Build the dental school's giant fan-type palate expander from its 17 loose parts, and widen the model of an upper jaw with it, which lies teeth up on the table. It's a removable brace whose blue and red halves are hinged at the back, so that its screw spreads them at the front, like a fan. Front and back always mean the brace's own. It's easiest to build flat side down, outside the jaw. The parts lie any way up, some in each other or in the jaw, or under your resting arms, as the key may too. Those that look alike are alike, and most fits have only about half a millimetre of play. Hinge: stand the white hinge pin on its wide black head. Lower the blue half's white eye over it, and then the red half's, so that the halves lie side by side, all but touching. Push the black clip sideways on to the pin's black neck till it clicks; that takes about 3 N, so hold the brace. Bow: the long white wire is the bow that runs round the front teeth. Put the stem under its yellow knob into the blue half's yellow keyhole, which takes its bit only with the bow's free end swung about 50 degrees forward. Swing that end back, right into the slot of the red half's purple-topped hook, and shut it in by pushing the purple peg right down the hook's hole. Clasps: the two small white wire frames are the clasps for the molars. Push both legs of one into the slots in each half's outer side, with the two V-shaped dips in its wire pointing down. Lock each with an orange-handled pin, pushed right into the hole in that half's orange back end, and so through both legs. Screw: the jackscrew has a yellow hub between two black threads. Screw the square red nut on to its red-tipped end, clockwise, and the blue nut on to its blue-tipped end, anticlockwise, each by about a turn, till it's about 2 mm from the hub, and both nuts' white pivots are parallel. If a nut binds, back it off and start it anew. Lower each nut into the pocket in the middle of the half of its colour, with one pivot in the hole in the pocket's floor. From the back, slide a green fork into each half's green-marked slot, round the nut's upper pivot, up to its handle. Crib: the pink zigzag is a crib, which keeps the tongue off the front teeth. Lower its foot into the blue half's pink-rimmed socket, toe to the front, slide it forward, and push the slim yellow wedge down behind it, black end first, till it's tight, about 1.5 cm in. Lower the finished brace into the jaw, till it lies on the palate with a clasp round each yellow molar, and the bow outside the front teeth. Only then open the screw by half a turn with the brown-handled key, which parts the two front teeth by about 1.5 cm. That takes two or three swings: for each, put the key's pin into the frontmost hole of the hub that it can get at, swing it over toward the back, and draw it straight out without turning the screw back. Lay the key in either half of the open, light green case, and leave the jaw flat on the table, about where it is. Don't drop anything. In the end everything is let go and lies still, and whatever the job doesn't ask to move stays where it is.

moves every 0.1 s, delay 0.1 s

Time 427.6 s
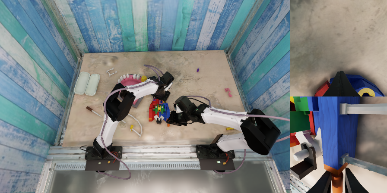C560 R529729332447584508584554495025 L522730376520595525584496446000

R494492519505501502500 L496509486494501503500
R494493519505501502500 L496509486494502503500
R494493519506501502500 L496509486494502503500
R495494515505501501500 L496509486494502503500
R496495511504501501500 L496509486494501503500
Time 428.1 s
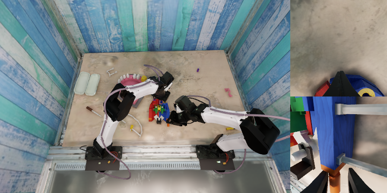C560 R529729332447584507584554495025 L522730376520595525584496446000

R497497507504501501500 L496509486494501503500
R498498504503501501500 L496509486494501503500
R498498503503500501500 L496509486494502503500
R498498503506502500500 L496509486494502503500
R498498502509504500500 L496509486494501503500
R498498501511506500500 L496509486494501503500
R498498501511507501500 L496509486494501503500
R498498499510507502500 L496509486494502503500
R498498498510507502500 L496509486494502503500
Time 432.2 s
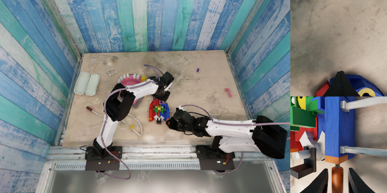C560 R528728330450578538584554498025 L522730376520595525584496446000

R501500501502503500495 L496509487495501503500
R503500504502504500490 L496509486495502503500
R503500504502504500490 L496509486494502503500
R502499504502503500491 L496509486494501503500
R501498504502503500493 L496509486494501503500
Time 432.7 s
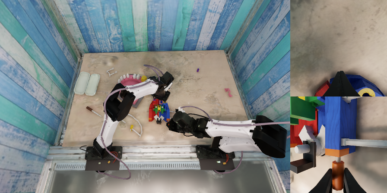C560 R528729329451578538584554497013 L522730376520595525584496446000

R501498504502503500495 L496509486495501503500
R501499504502503500495 L496509486495502503500
R501498504502502500505 L496509487495502503500
R501498504 L496509487495501503500
R501498504 L497509487495501502500
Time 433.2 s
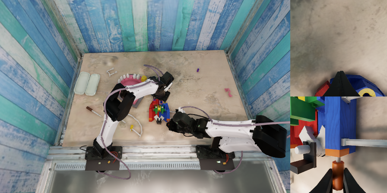C560 R528729329451578538584554497013 L522730376520595525584496446000

R501498504 L497509487495501502500
R501499504 L497509487495502503500
R501499504 L497509487495502503500
R501499503 L497509487495501503500
R500499503 L497509487495501502500
R500499502 L497509487495501502500
R500499502 L497509487495502503500
R500498502 L497509487495502503500
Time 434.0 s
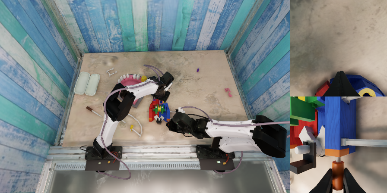C560 R528729329451578539584554497013 L522730376520595525584496446000

R500499502 L497509487495501503500
R500499502 L497509487495501502500
R500499502 L497509487495501502500
R500499502 L497509487495502503500
R500499502 L497509487495502503500
R500499502 L497509487495501503500
R500497506501501501500 L497509487495501502500
R500496510502502501500 L497509487495501502500
R500495512503503501500 L497509487495502503500
R500495512503503501500 L497509487495502503500
R500494514503503501500 L497509487495501502500
R500493517504504501500 L497509487495501502500
R500492519505504501500 L497509487495501503500
R499492520505505501500 L497509487495502503500
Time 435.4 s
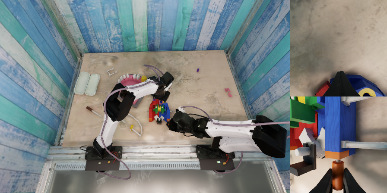C560 R528729330451578539584554497013 L522730376520595525584496446000

R499492519505505502500 L497509487495502502500
R499491518505505501500 L497509487495501503500
R499492518505505501500 L497509487495501502500
R499492518505505501500 L497509487495501503500
R499492517505505501500 L497509487495502503500
R499492517505505501500 L497509487495502502500
R499491517505505501500 L497509487495501502500
R499491517505505501500 L497509487495501502500
R499492517505505501500 L497509487495501502500
R499492516505504501500 L497509487495502503500
R499492516505504501500 L497509487495502503500
R499492516505504501500 L497509487495501503500
R499492516504505501500 L497509487495501502500
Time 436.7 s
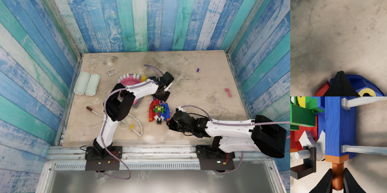C560 R528729331451578539584554498013 L522730376520595525584496446000

R499492515504505501500 L497509487495501502500
R499492515504505501500 L497509487495502503500
R499492515504505501500 L497509487495502503500
R499492515504504501500 L497509487495501502500
R499492515504504501500 L497509487495501502500
R499492515504505501500 L497509487495501502500
R499492515504505501500 L497509487495502503500
R499492515504504501500 L497509487495502503500
R499492515504504501500 L497509487495501502500
R499492514504504501500 L496507490494501503500
R499492514504504501500 L496504492494501503500
R498494510503503501500 L497502495494501503500
R498497505502501500500 L498500497494501503500
R499499503 L498496497495501502500
R499501500501500499500 L498493497496501502500
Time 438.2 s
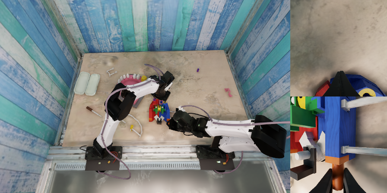C560 R528729331451578540584554497013 L522730376518596522584496446000

R499501501501500499520 L498486496497502502500
R500501501501500499520 L497479494496502502500
R498502497499498500512 L495466497497504500540
R495500494498497501500 L496455500499506498540
R495500494498497502500 L493451508500508494540
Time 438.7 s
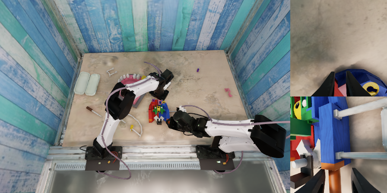C560 R530729334455577545585552496032 L515728374510599514585499447038

R494501492497496502500 L494448519503510490530
R493501490496495502500 L497442539510509485522
R497501487494495501500 L492440552514508483508
R498502487494495500500 L502445548517506483500
R502500485494496499500 L502445548518507483500
